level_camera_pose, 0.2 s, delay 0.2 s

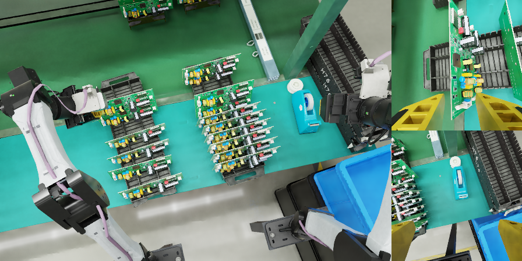R 354 631 262, -1 88 47, 100 0 1, 94. L -284 772 323, 49 78 38, 26 29 -92, 33. Camera 939, 0 95 31, 100 0 0
R589658315499588547600500501094 L429693331549578538526529408033

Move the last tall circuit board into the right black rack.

L430694336553576537526527407034
